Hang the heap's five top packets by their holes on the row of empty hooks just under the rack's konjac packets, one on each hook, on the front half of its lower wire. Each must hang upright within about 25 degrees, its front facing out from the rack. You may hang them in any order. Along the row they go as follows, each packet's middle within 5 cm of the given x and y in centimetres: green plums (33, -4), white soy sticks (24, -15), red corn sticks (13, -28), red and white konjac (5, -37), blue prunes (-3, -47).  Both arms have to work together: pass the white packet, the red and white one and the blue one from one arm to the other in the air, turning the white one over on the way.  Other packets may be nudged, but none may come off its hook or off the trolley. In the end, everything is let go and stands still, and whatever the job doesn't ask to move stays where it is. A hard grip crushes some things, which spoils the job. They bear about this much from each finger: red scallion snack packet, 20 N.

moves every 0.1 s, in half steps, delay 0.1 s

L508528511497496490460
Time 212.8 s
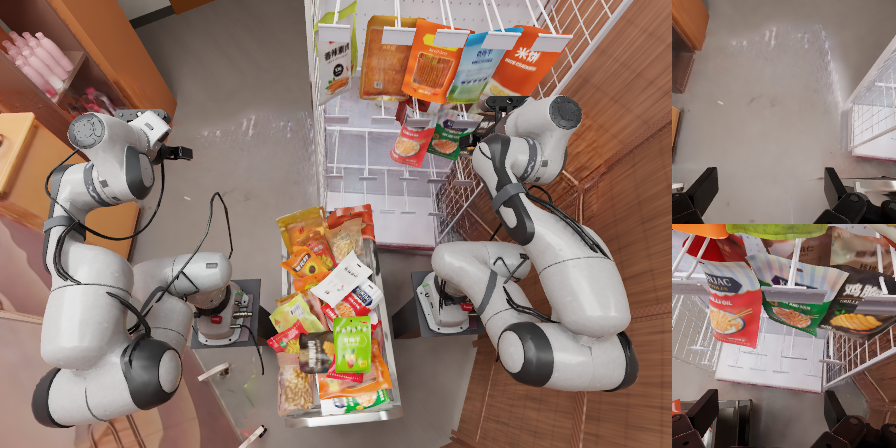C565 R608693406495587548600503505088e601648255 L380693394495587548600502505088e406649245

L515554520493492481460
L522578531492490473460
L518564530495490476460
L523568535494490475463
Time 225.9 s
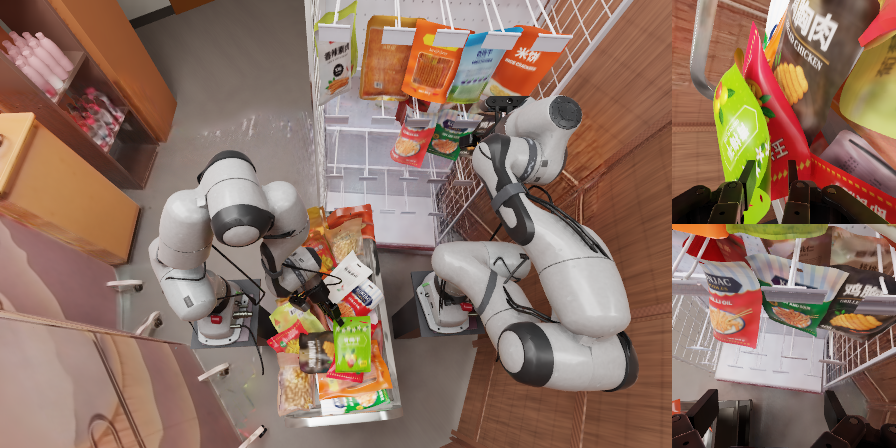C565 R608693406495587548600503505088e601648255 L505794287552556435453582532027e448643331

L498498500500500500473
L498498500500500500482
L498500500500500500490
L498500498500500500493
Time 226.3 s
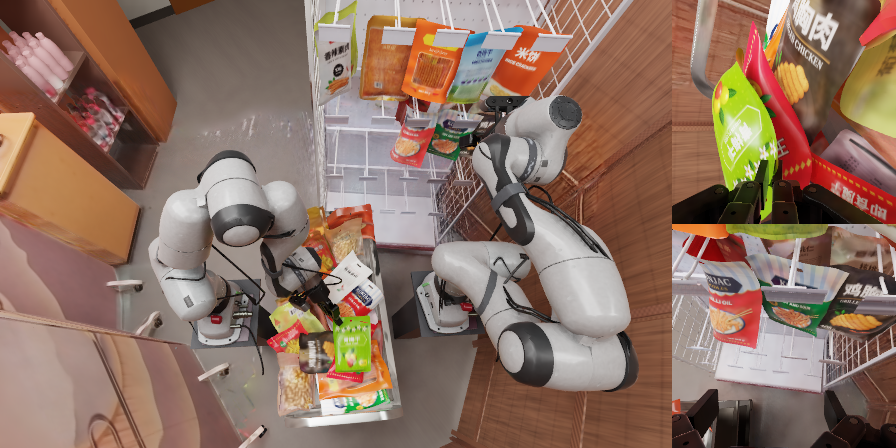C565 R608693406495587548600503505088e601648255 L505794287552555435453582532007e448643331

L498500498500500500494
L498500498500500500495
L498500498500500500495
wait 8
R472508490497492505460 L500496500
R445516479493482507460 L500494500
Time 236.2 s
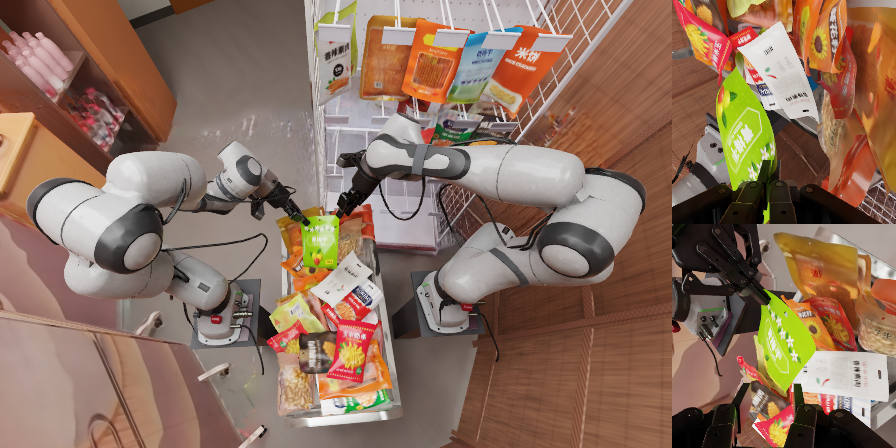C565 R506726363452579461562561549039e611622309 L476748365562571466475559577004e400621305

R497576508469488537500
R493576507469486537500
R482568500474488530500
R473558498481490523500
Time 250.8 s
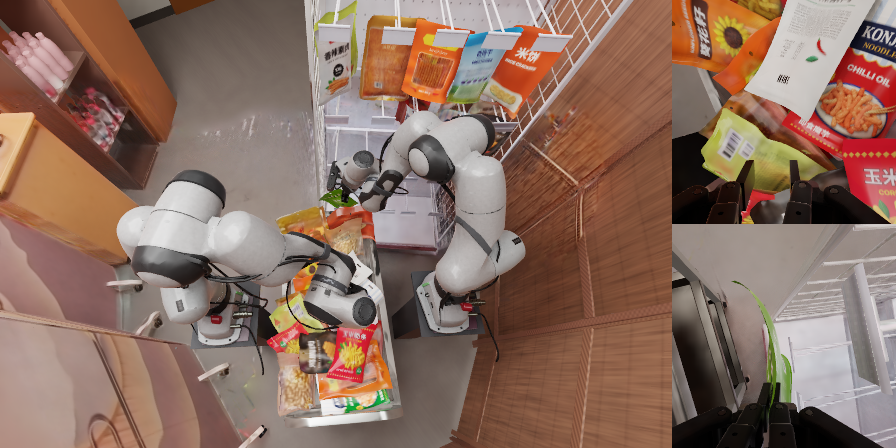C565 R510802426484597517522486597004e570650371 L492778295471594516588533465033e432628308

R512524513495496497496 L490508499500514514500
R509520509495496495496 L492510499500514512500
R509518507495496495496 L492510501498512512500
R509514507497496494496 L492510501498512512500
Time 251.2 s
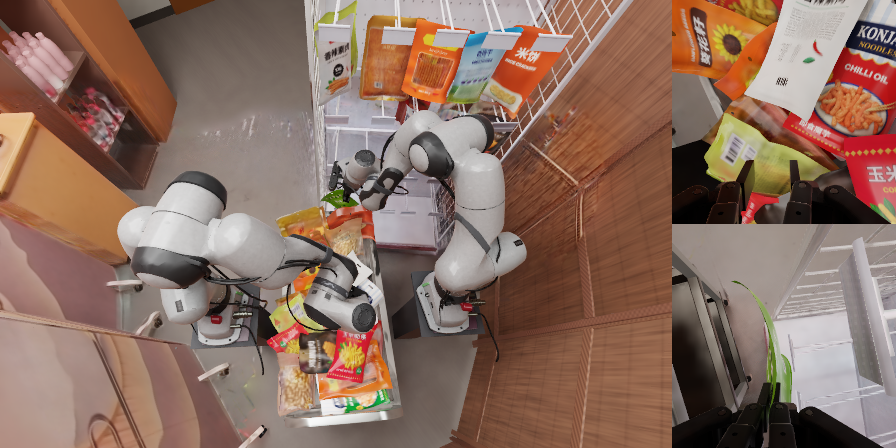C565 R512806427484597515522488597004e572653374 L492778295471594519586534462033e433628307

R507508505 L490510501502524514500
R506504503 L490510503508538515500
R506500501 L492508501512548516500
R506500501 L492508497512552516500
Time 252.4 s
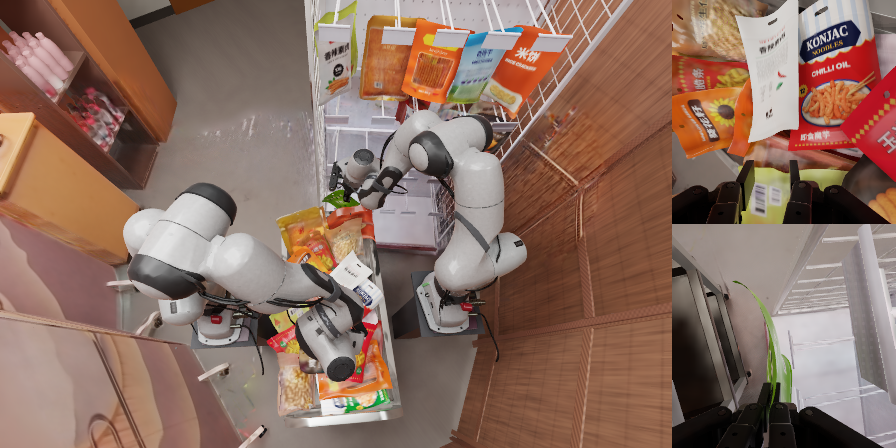C565 R512807428486598514520489597004e572654375 L494777294490586551548549427033e435629302

L486510512519554518500
L486510512519554518500
L486510512519554518500
L486508512521554517500
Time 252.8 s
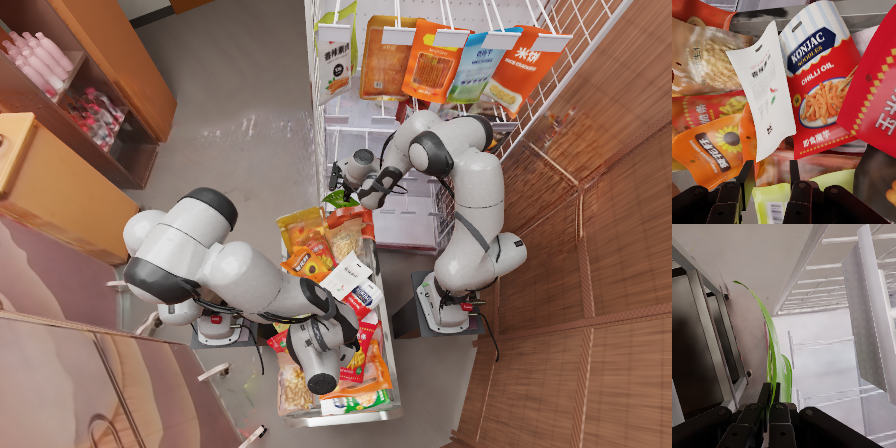C565 R512807428486598514520489597004e572654375 L494778294502581559527556422033e435629300

L487506512521554517500
L489506512522554515500
L490504514522554515500
L490502514522554515500
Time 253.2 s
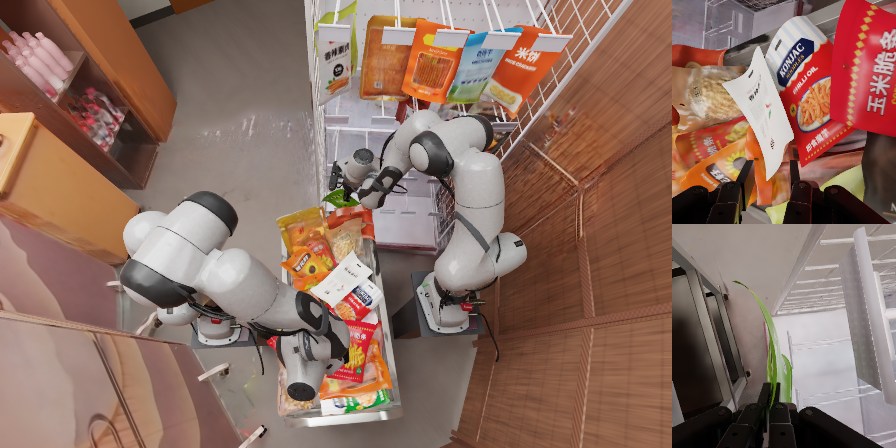C565 R512807428486598514520489597004e572654375 L494779293516576562504563422033e434629299

L490500516518538514500
L490498516514524512500
L492496517509512509500
L494494517509508509500
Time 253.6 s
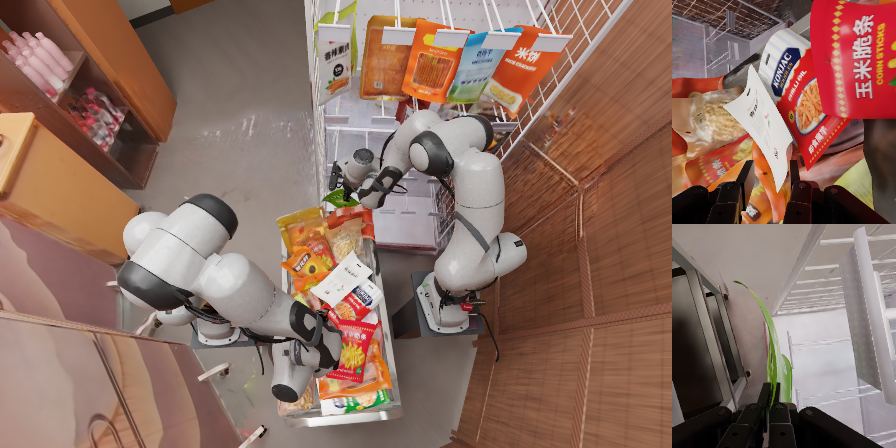C565 R512807428486598514520489597004e572654375 L493779293526574563490567426033e434629298

L494494517509506507500
L492496517507506507500
L494496515507504507500
L496496513505502505500
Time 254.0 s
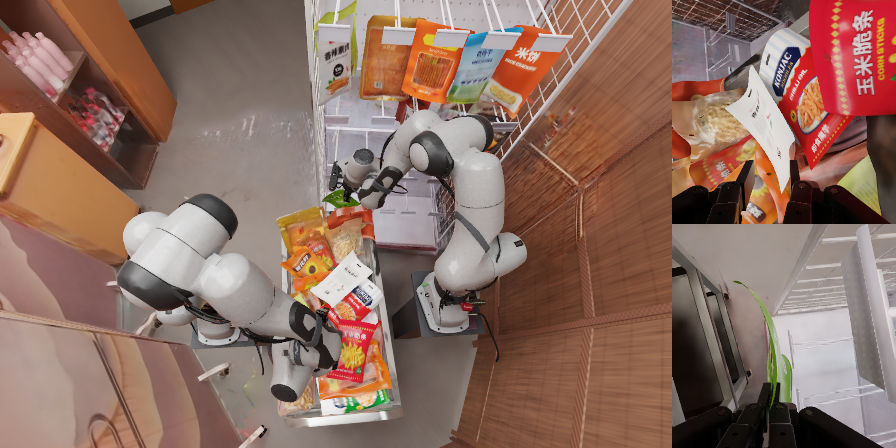C565 R513807428486598514520489597004e572654375 L493779294526573564487568428033e434629298

L497498508
L499500504
hold
hold
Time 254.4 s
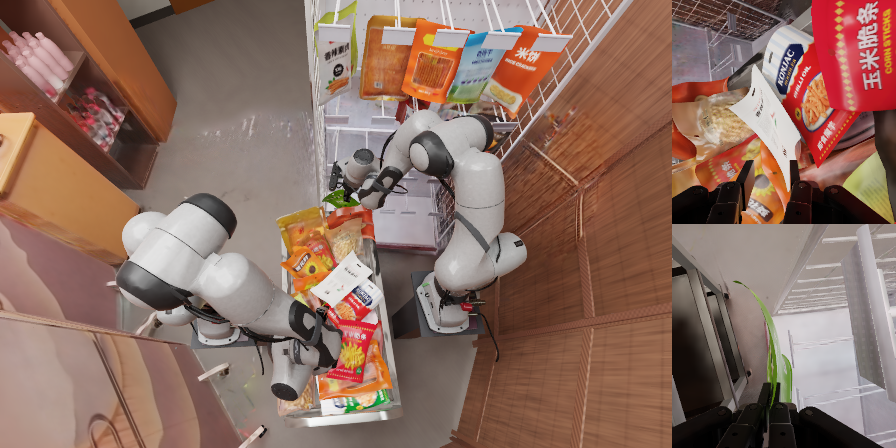C565 R513807428486598514520489597004e572654375 L493779295525572565485569429033e434629298

hold
hold
hold
hold
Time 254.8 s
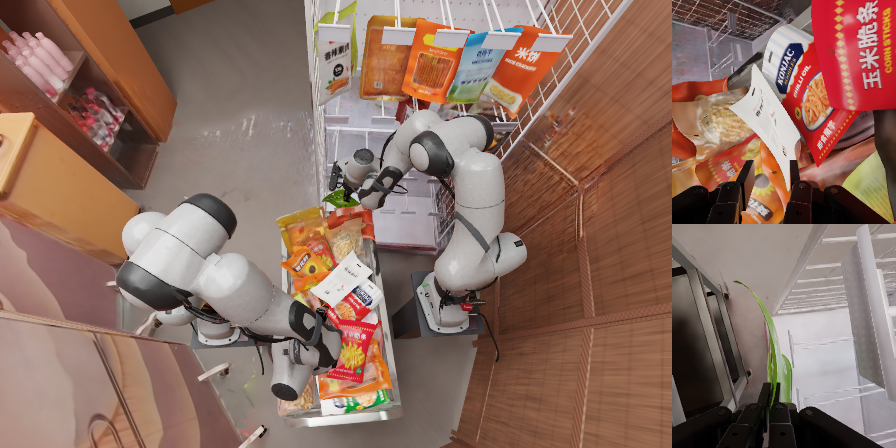C565 R513807428486598514520489597004e572654375 L493779295525572565485569429033e434629297

hold
hold
hold
R500502514502500502496 L508522511512498496500
R502502528505500503496 L513544524521498493500
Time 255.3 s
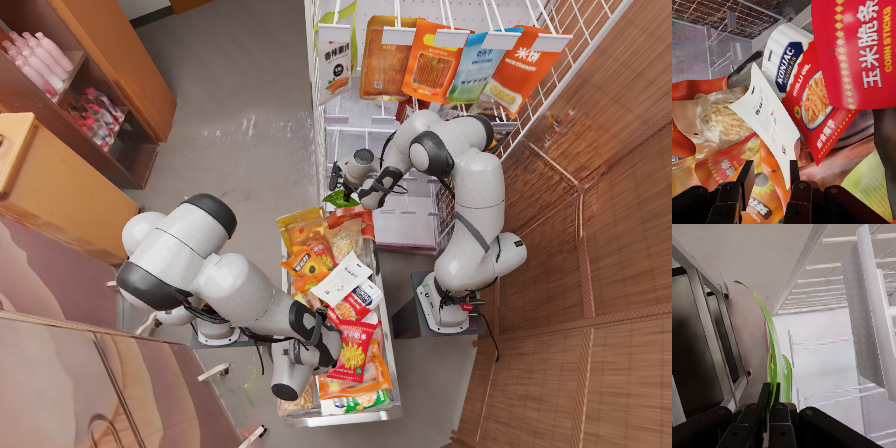C565 R513807428486598514520489597004e572654375 L493779296525572565485569430033e435630297

R502502542506500503496 L518568526525496492500
R503502554509500505496 L521592519523496491500
R503504562511498505496 L520602511515496494500
R501508564511496505496 L519602505509496495500
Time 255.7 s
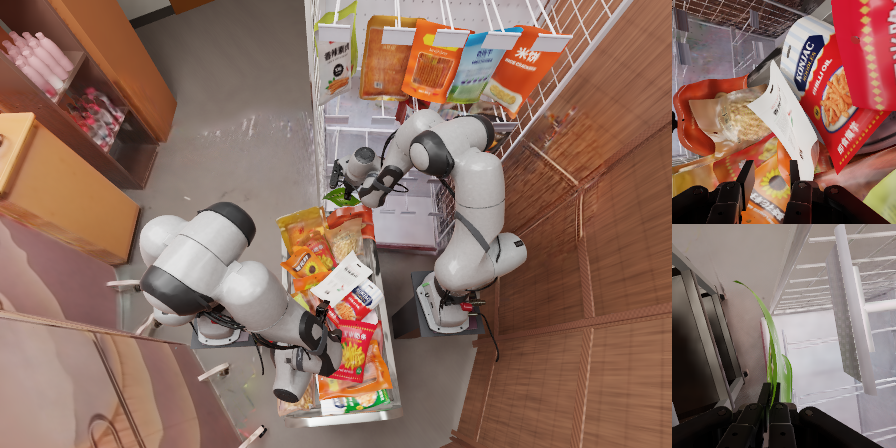C565 R514806432486598516521487597004e573654375 L494783302526560575488579441033e445636296

R498512561508496503496 L517592504503496495500
R495516555506496503496 L519580503
R493518551505496503496 L519566509
R494520547502496502496 L520554513
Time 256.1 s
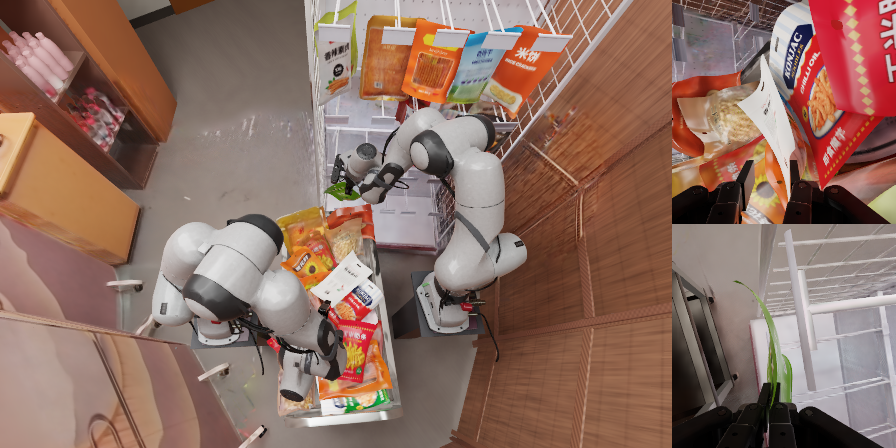C565 R515805437485597519522484596004e573654376 L495793304525558577488581442033e455644295

R494514543 L519546518
R491508538 L519540520
R492502529502498500496 L517540522
R491496521 L515540524
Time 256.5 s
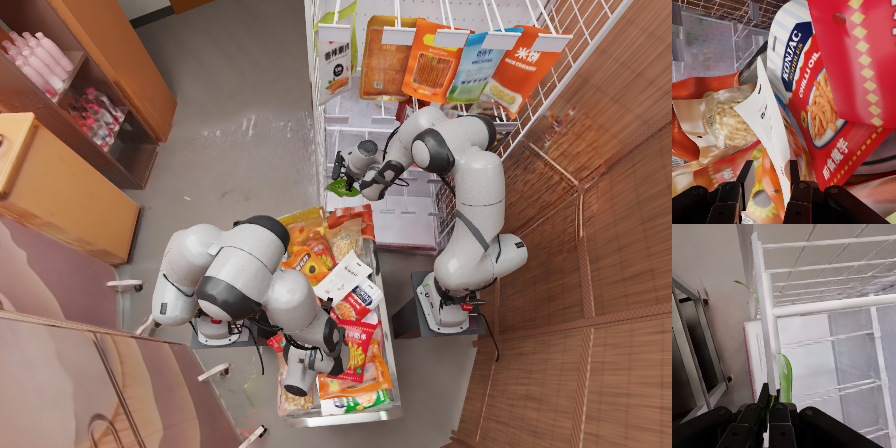C565 R515804441484597520522484596004e575655378 L496795306525558578489582443033e458647296

R492492515502500498496 L513538522
R494486513 L508536517495498497500
R495480511501504496496 L507532509494498497500
R497476510501506496496 L506530503494498497500
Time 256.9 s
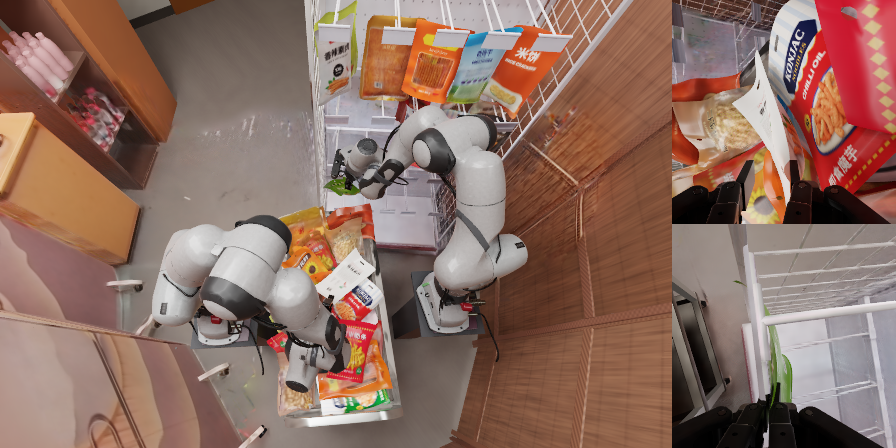C565 R514802442484597521522483596004e575654377 L497797309525557578489582444033e459648296

R499474506501508494496 L506528501494500497500
R498474502501510494496 L506528499494500497500
R498474498501512494496 L504528499494498497500
R499474496501512492496 L502522498
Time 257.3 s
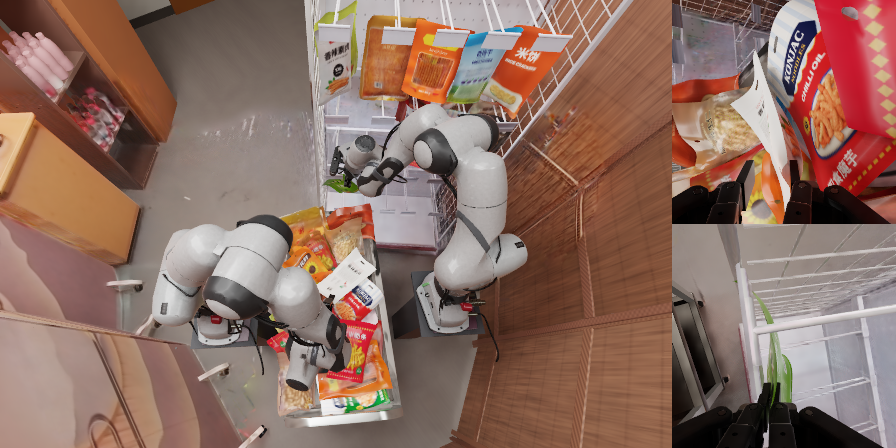C565 R513798443486597522524482595004e574652375 L498798310527557578490582443033e460649297

R503476495501512492496 L499516496
R508478497503512492496 L499508492
R510482499503512494496 L499500492
R512484498503512494496 L499496494
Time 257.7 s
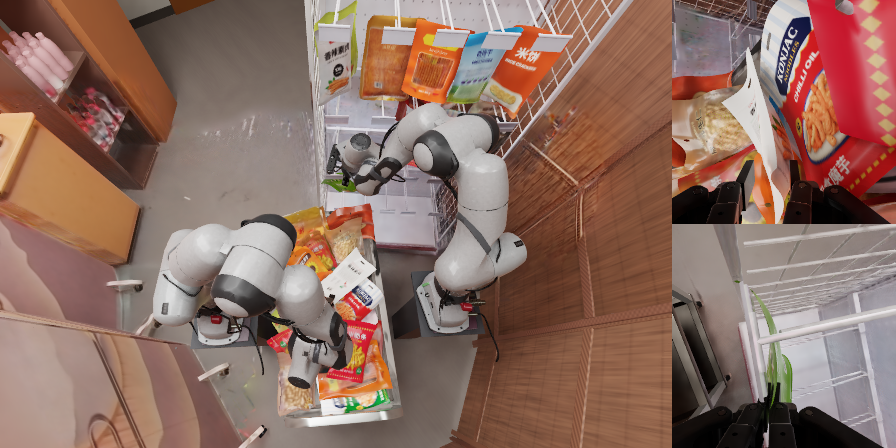C565 R512795442489597522527481594004e573650372 L498801310525559577491581442033e462651298

R510482499503512494496 L499494494
R508482497501510494496 L499494496
R506486497501508494496 L500494498
R506492499501506496496 L500494500
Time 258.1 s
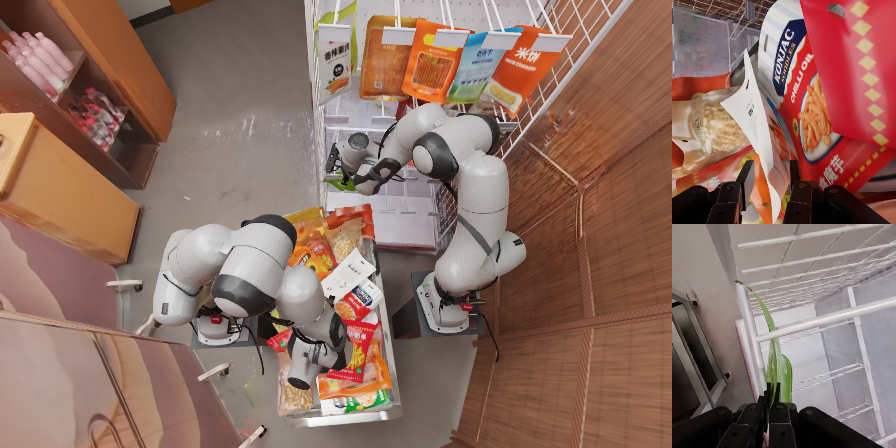C565 R513793442492597523531480593004e572648370 L498801309526559577491580441033e462651298

R506496499 L500494502
R506498499 L500494502
R506498499 L500494502
R504498499 L500494502
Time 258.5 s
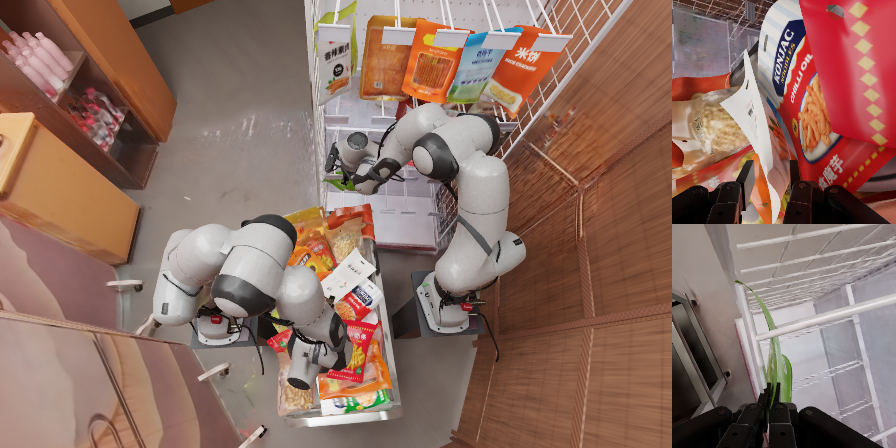C565 R513793442493597524532480592004e572648369 L498801309526559577491580441033e462651298

L500494502
L500494502
L500494502
L498494502
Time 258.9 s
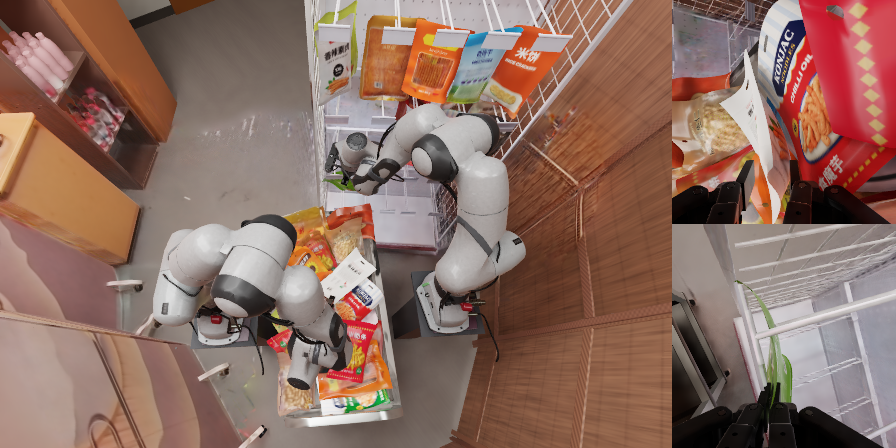C565 R513792442494597524533479592004e571647369 L498801309526559576491580441033e462651298

L498494502
L497496505
L497496505
L495498505
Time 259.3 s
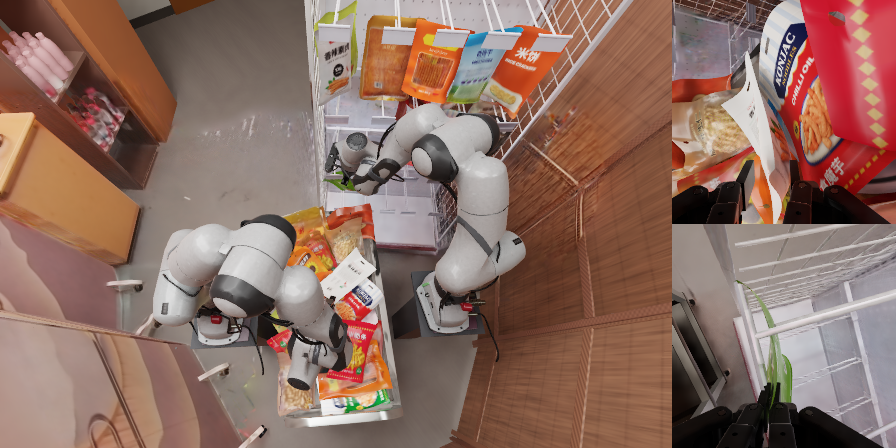C565 R513792442494597524533479592004e571647369 L499800309526559576491580441033e461650298

L496498503
L496498503
hold
hold
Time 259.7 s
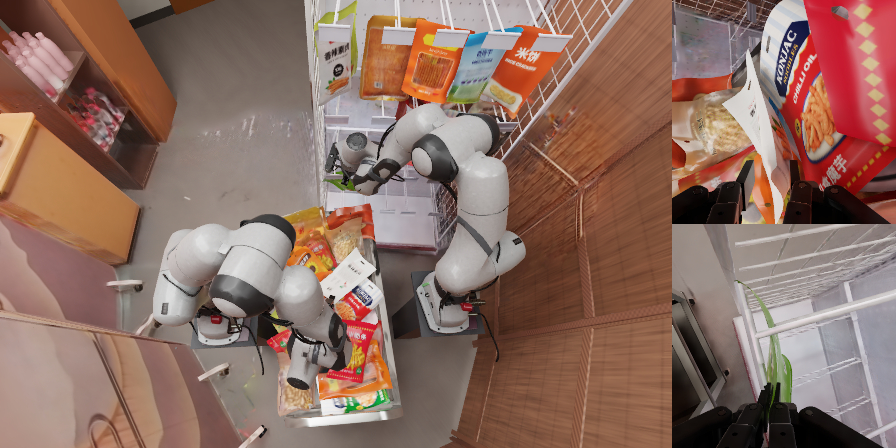C565 R513792442494597524533479592004e571647369 L498800309526559577491581442033e461650298

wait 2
L494490485
L490478469
L485446448492502503500
L483414434485504506500
